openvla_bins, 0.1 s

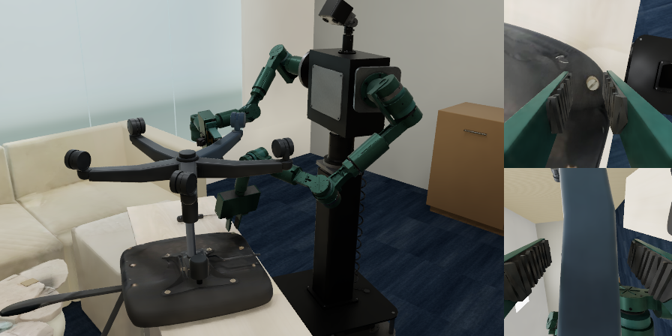R -110 -65 1634, 33 42 -85, 7 88 46, 73. L -72 213 1837, -18 78 60, 86 -18 48, 28. Camera 928, 0 -94 -34

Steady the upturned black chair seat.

128 128 128 128 128 128 234 129 129 130 126 129 126 88
